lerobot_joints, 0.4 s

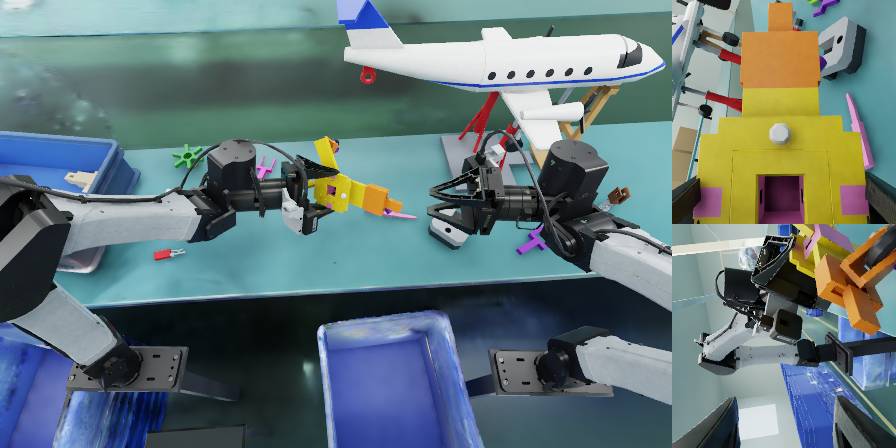R joints 19 67 34 17 -64 79, 231 -162 235, 11 99 -12, -8 -11 -99, 48. L joints -41 100 51 32 33 74, 297 17 168, 24 -94 -25, -48 11 -87, 76. Camera -85 -3 714, 49 1 -87, 1 -100 -1
{"right_j1.pos": 18.8, "right_j2.pos": 66.7, "right_j3.pos": 33.5, "right_j4.pos": 17.1, "right_j5.pos": -64.0, "right_j6.pos": 79.2, "right_grip.pos": 49, "left_j1.pos": -41.5, "left_j2.pos": 99.7, "left_j3.pos": 50.9, "left_j4.pos": 31.6, "left_j5.pos": 33.1, "left_j6.pos": 73.6, "left_grip.pos": 77}

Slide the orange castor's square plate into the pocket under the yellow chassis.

{"right_j1.pos": 18.8, "right_j2.pos": 66.7, "right_j3.pos": 33.5, "right_j4.pos": 17.1, "right_j5.pos": -64.0, "right_j6.pos": 79.2, "right_grip.pos": 50, "left_j1.pos": -40.0, "left_j2.pos": 101.5, "left_j3.pos": 61.1, "left_j4.pos": 10.8, "left_j5.pos": 34.1, "left_j6.pos": 66.8, "left_grip.pos": 65}
